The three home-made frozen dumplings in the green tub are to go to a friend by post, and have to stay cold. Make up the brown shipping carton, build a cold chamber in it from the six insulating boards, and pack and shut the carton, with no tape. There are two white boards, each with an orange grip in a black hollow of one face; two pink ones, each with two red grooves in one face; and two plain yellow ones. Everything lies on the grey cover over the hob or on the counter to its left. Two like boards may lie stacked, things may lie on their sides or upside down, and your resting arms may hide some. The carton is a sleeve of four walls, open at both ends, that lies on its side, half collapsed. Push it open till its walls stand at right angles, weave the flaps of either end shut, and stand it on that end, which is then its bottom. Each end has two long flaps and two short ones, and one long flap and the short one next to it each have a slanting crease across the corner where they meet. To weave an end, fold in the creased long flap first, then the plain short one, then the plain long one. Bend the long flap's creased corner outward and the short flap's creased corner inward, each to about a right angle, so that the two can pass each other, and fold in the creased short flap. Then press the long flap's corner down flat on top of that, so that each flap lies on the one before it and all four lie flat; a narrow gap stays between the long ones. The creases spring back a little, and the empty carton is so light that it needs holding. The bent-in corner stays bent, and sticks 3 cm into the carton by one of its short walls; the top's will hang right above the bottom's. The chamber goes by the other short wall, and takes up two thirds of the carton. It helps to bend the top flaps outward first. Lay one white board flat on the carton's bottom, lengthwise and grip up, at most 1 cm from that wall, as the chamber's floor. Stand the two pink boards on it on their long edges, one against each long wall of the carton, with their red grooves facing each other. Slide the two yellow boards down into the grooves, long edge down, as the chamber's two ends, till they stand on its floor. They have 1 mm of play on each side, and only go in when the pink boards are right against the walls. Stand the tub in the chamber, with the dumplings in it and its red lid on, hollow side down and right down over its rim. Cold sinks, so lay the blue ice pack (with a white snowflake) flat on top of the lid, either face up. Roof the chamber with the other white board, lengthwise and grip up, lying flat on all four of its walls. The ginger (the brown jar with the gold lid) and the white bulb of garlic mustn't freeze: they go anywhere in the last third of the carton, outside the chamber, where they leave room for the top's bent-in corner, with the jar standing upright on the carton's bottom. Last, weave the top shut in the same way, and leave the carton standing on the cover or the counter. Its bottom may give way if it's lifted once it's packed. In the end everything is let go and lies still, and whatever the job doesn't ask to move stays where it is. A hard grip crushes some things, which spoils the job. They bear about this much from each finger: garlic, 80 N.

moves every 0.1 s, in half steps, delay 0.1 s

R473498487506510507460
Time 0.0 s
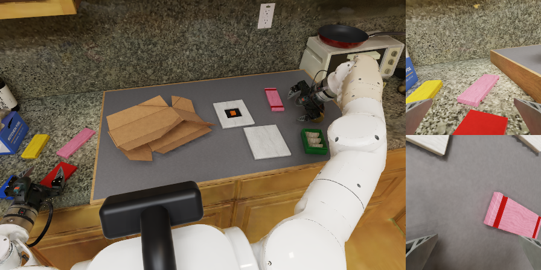C544 R588658452470582549464443574085e580596341 L374663382493510599599509506084e441677264

R446496475511520514460
R446492464512516516460e587494400
R449492460512518518460e569512410
R445492462510522520461
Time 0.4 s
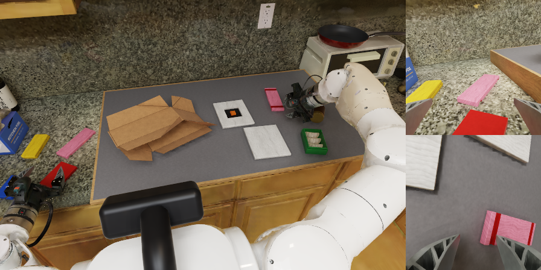C544 R579658449471577556477437574032e591595329 L374663382493510599599509506084e441677264

R450496465508516517477
R450496467504516518500
R444494469503520522500
R447492472502516518500
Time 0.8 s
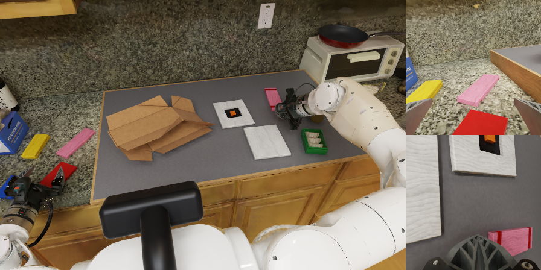C544 R568657443470571564496432574000e598598318 L374663382493510599599509506084e441677264

R449494472498516521500
R441492469495518526500
R454496475496512519500
R454496475496512519500
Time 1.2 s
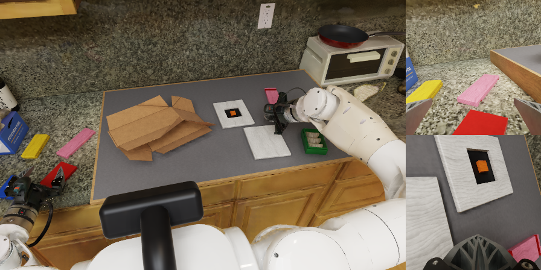C544 R557656437468568566514435575000e600601313 L374663382493510599599509506084e441677264

R445494473493518524500
R452494477493512518500
R454494477493512518500
R445494473493518524500
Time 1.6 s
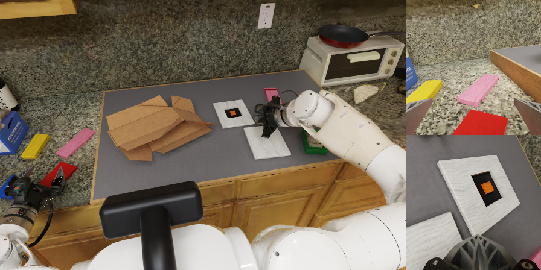C544 R548656432466567566531442575000e601602311 L374663382493510599599509506084e441677264

R454496477495510517500
R456498476493512518500
R447498472491520524500
R452498475493510518500
